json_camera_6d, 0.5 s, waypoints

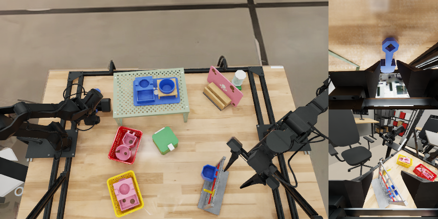R 220 212 728, -65 72 24, -69 -70 21, 64. L -335 -38 1123, 0 -26 97, -100 2 0, 36. Camera 1020, -2 -43 -90
{"right": {"position": [0.220, 0.212, 0.728], "rotation": [-0.318, 0.031, -0.948, -0.685, -0.698, 0.207], "gripper": 0.064}, "left": {"position": [-0.335, -0.038, 1.123], "rotation": [0.021, 0.965, 0.261, -1.000, 0.021, 0.005], "gripper": 0.036}}

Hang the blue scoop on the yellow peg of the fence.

{"right": {"position": [0.221, 0.213, 0.728], "rotation": [-0.320, 0.030, -0.947, -0.689, -0.694, 0.210], "gripper": 0.065}, "left": {"position": [-0.335, -0.040, 1.130], "rotation": [0.036, 0.962, 0.269, -0.999, 0.035, 0.009], "gripper": 0.000}}
